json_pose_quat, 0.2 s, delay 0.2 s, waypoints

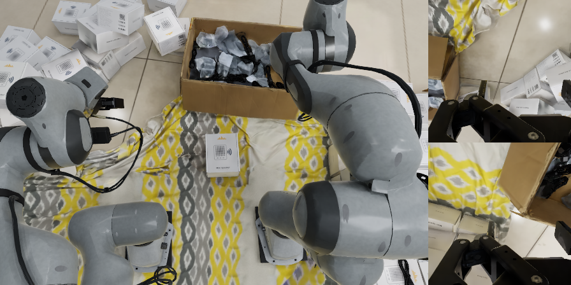R 438 -332 310, 1 -16 -99, 99 17 -2, 73. L 343 310 377, 43 2 -90, 0 100 2, 87. Camera -42 -7 1080, 33 -1 -94, -5 -100 -1
{"right": {"position": [0.438, -0.332, 0.310], "rotation": [0.055, 0.643, 0.762, -0.061], "gripper": 0.073}, "left": {"position": [0.343, 0.310, 0.377], "rotation": [0.220, 0.004, 0.975, 0.009], "gripper": 0.087}}

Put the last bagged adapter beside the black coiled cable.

{"right": {"position": [0.542, -0.257, 0.300], "rotation": [0.076, 0.520, 0.849, -0.054]}}
